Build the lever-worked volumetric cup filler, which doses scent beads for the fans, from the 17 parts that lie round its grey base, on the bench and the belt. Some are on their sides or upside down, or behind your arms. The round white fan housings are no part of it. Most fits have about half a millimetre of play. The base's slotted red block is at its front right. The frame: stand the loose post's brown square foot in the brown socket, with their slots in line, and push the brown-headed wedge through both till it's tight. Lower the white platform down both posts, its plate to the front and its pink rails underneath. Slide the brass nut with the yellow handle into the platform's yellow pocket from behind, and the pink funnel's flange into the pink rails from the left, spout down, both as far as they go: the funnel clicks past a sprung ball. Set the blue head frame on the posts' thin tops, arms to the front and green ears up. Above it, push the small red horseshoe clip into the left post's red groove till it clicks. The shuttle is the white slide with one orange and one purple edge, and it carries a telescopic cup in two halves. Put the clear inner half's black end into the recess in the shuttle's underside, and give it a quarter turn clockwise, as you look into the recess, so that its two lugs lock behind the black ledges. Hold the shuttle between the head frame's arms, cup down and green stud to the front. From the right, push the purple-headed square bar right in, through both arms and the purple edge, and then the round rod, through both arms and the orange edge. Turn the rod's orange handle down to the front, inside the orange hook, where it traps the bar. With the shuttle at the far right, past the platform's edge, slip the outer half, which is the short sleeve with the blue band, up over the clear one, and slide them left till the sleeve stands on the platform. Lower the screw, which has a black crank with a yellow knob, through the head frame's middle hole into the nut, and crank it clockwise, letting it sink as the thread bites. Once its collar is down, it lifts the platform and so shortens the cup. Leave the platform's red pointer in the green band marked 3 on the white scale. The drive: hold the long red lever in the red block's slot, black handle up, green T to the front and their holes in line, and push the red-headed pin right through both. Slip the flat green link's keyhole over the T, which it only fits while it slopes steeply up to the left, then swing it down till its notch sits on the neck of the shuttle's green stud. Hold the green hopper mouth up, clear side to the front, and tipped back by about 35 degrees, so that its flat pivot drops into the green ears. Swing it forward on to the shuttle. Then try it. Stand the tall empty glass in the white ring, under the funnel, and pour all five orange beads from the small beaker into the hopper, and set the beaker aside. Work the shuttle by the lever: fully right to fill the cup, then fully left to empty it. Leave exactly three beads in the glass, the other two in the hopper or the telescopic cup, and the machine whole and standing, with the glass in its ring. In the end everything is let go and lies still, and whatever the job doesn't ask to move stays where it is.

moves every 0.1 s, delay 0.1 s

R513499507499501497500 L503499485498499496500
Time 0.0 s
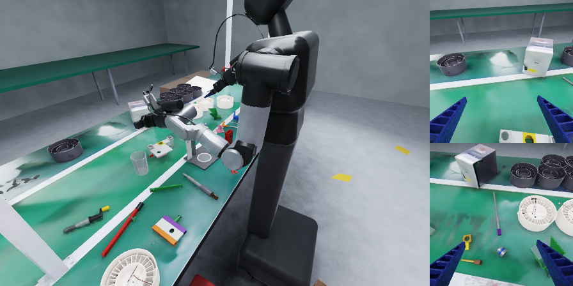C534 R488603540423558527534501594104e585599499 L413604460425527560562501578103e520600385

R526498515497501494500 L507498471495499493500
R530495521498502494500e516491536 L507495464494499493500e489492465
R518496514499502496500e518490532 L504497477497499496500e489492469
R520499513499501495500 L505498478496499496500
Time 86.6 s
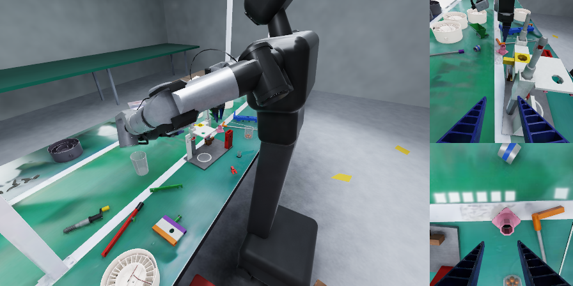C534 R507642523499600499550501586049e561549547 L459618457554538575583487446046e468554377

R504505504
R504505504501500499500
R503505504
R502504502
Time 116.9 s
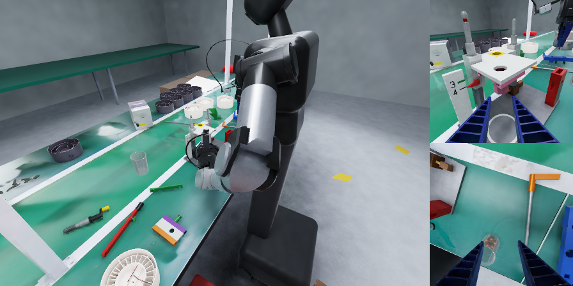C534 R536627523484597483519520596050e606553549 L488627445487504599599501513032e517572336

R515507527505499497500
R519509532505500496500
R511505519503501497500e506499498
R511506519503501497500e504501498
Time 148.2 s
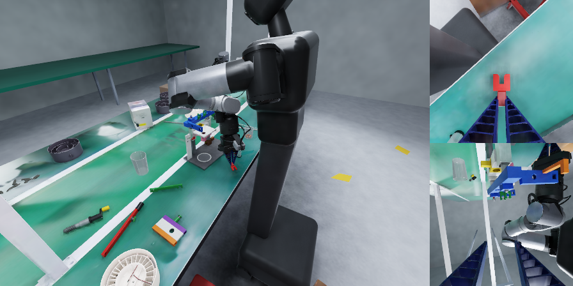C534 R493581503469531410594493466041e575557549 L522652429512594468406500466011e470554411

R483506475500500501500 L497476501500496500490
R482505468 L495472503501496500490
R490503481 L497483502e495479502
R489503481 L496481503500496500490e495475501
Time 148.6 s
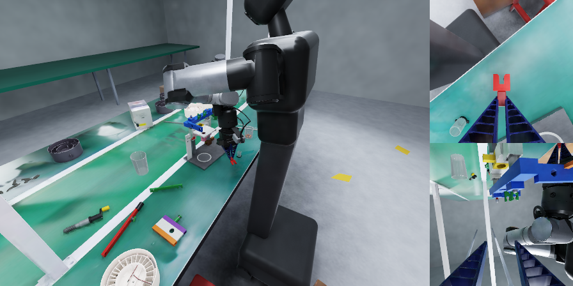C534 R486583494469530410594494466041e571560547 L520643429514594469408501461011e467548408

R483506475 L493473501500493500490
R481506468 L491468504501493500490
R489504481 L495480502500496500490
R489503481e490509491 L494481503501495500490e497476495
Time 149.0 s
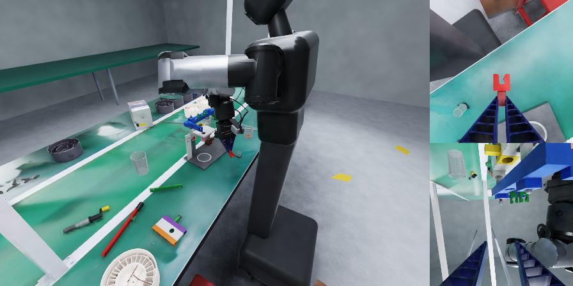C534 R480585485469530410594494466041e566562544 L518633430517594470412501453011e465538406

R483505475 L492473502500491499490e497468489
R480504469 L488468504500490500490
R488504483 L494481503501495500490
R497502494 L492481503501494500490
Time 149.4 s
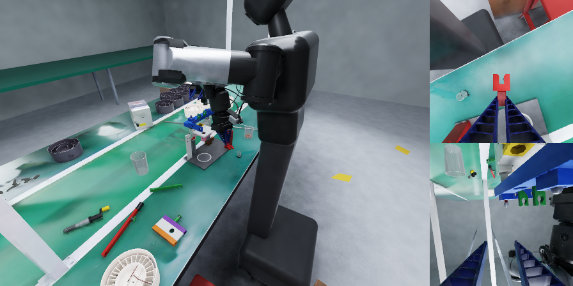C534 R474587476469530410594494466041e560565540 L515623431522593472418502443011e464528401

L489472503500489499490
L488472505501489499490e502474483
L487472505501488499490e503473482
L484470505500486500490
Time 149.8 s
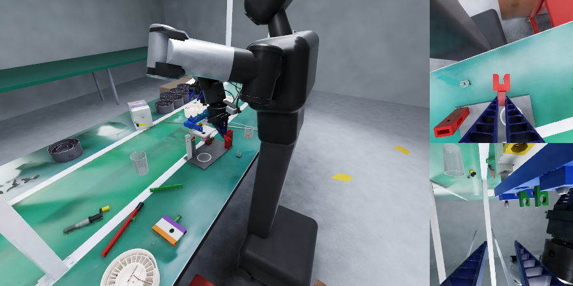C534 R473587475469530410594494466041e560565539 L511611432529593476429504429011e464520393

L487477504500489500490
L486477504500488499490
L484472505500484499490
L487481505501489500490
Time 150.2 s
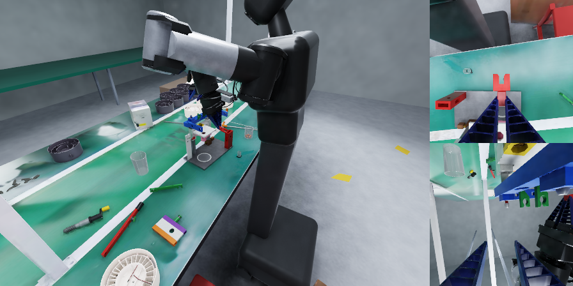C534 R473588475469530410594494466041e560565539 L505602433534592481443504418011e466514387

L488483504500489500490e506485490
L485477504499484499490e508482487
L479475507500482499490
L480477505500482499490
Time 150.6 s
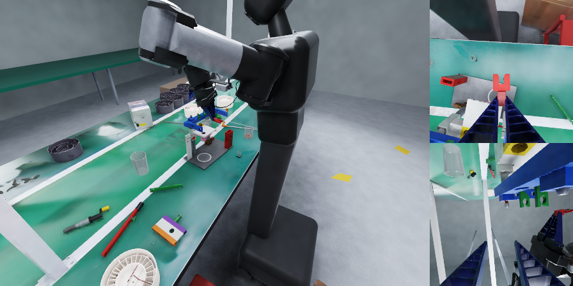C534 R473588475469530410594494466041e560565539 L500593435538592488461504408011e468508380

L480480505500481499490
L481482505500482499490
L481484506500482499490
L481486506500482499490
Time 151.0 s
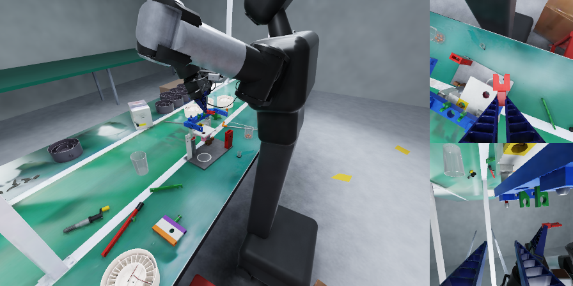C534 R473588475469530410594494466041e560565539 L492585437542591499488505401011e470506374

L480489505500481498490
L481491504500481498490e505494492
L481495504499482499490e505495494
L480496505499482499490
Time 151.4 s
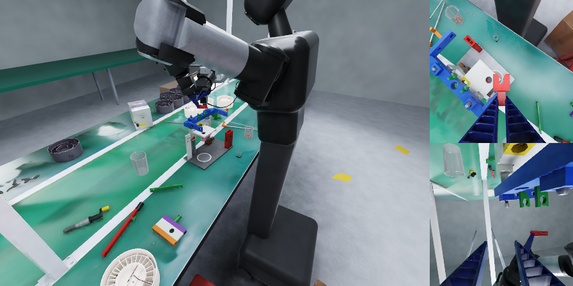C534 R473588475469530410594494466041e560565539 L483580440543590511519504402011e472505370

L481499506500481498490
L481501505500481498490
L481506504500482498490
L481508505500482499490
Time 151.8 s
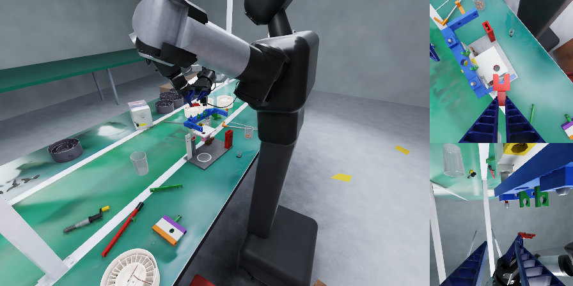C534 R473588475469530410594494466041e560565539 L475580442541589522542503409011e473505368

L482514504499482498490
L482519504500482498490
L484525504500483498490
L487525504499486499490
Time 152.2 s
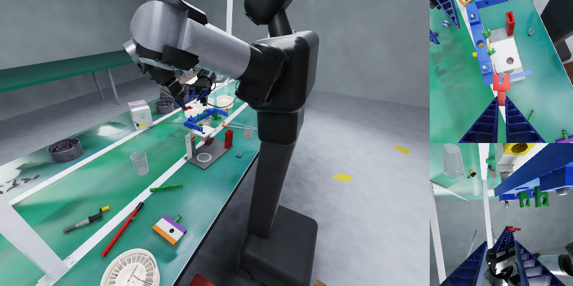C534 R473588475469530410594494466041e560565539 L468586444536588532565502424011e472507366

L493517502499492499490
L497514503500494499490e496510500
L497516505500494499490e496511500
L500515505500495499490
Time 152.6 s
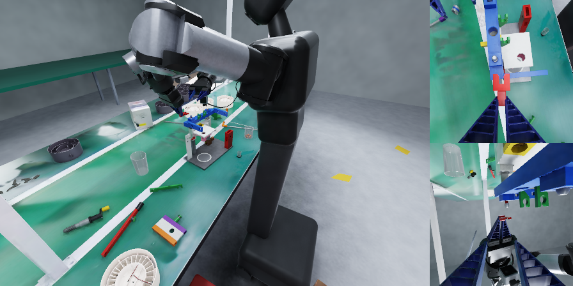C534 R473588475469530410594494466041e560565539 L464594446532588536575501433011e471510366

L500510504500497500490
L502508504499498500490
L503508504
L503507504500499499490
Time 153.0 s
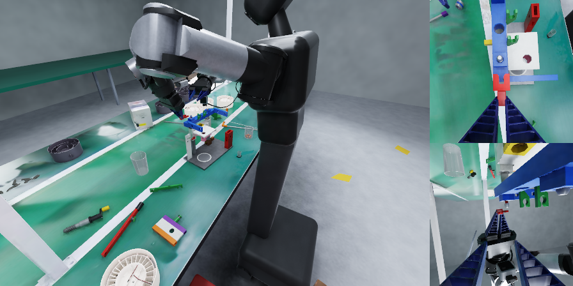C534 R473588475469530410594494466041e560565539 L464598448530588538578500437011e470512367

L502506503
L502505503
L502505503500499500490
L502506503
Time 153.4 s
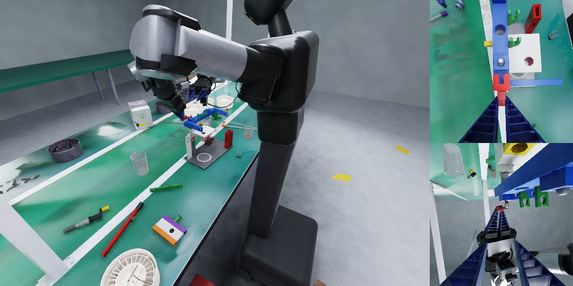C534 R473588475469530410594494466041e560565539 L464600449530587538579500438011e470513368

L503504502
L502502500e499505498
Le499505498
hold
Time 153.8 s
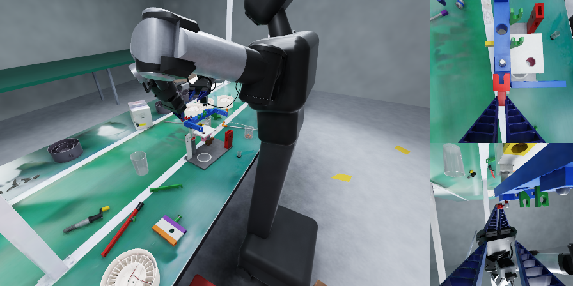C534 R473588475469530410594494466041e560565539 L464601450530587538579500439011e469514368

hold
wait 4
L502501502
L503503504501499499490
L504504506
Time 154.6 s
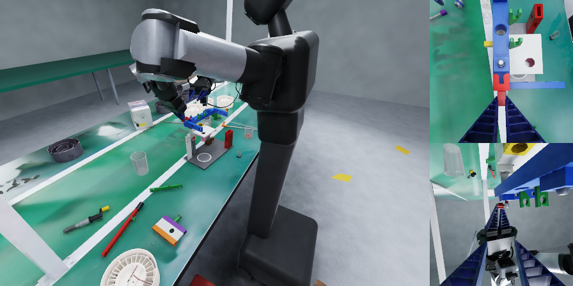C534 R473588475469530410594494466041e560565539 L465602450530587538579500439012e469514368

L504504505501501499490
L503502503
hold
hold
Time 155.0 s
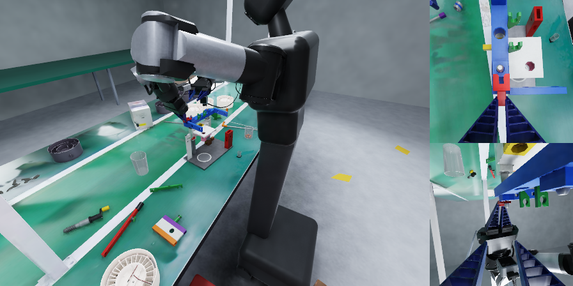C534 R473588475469530410594494466041e560565539 L466603451531587539579499438012e469515369

hold
L501500503
L502500505
L503500505
L503499505
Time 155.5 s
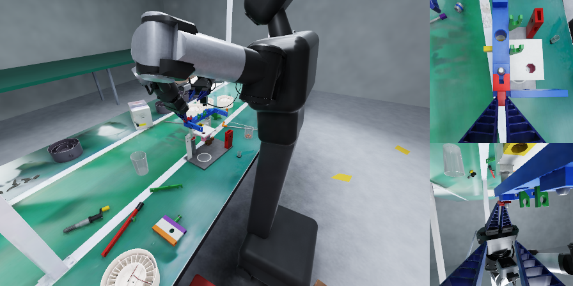C534 R473588475469530410594494466041e560565539 L467603452531586539579499439012e468515370

L504499505
L504499505
L503499505
L503500505
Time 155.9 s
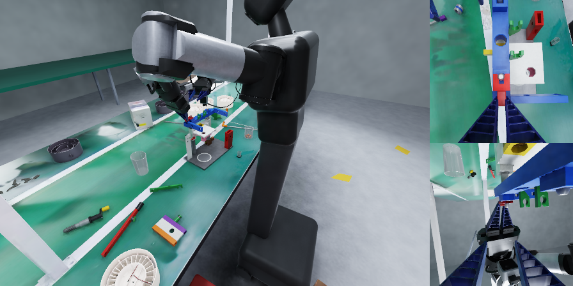C534 R473588475469530410594494466041e560565539 L468603454531587539579499439012e468515371

L503500505
L502499504
L501499502
hold
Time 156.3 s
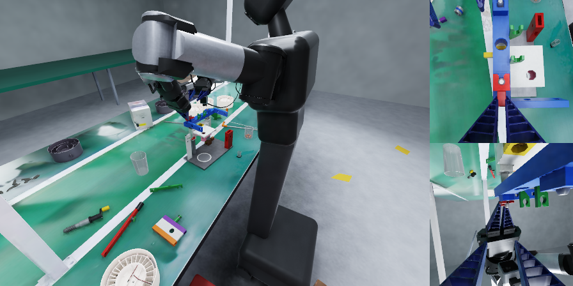C534 R473588475469530410594494466041e560565539 L469603455531587539579499439012e468515372

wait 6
L501500501500500500514
L501500501500500500510
L501500501500500500506
hold
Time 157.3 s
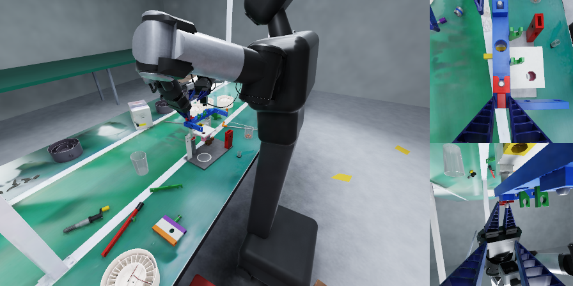C534 R473588475469530410594494466041e560565539 L469603456531587539579500438021e468515372

hold
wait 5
L493492495501499501500
L488484491
L482485491503499503500
